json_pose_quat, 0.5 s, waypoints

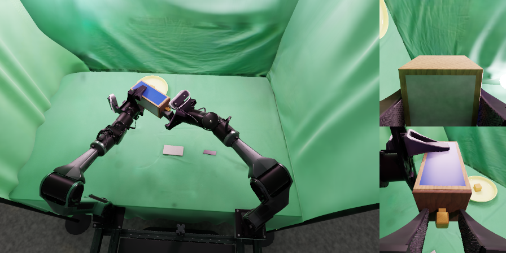R 352 59 267, 46 77 -45, 83 -55 -8, 41. L 420 169 264, 90 -42 -11, 9 -6 99, 72. Camera -129 -48 1019, 48 2 -88, 7 -100 1
{"right": {"position": [0.352, 0.059, 0.267], "rotation": [0.279, -0.760, -0.384, -0.444], "gripper": 0.041}, "left": {"position": [0.420, 0.169, 0.264], "rotation": [0.560, 0.630, 0.394, 0.366], "gripper": 0.072}}

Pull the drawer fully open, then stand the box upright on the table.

{"right": {"position": [0.347, 0.052, 0.265], "rotation": [0.281, -0.760, -0.383, -0.443], "gripper": 0.000}, "left": {"position": [0.421, 0.167, 0.264], "rotation": [0.560, 0.633, 0.391, 0.364], "gripper": 0.032}}
